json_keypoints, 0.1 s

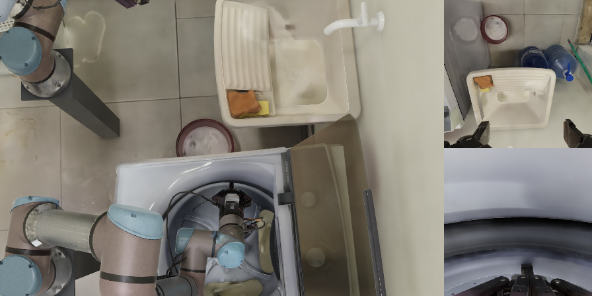R 562 -76 577, 6 68 -73, 100 -10 0, 0. L 377 362 1133, 51 1 -86, 0 100 1, 88. Camera 523 -193 2177, 1 15 -99, 100 -6 0
{"right": {"points": [554.8, -157.1, 664.7, 552.3, -74.8, 576.9, 572.2, -76.7, 576.8]}, "left": {"points": [316.2, 361.2, 1236.7, 377.3, 415.6, 1133.8, 377.1, 308.0, 1133.0]}}

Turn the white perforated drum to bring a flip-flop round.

{"right": {"points": [534.0, -153.5, 665.5, 520.6, -71.9, 577.9, 540.8, -71.2, 577.8]}}
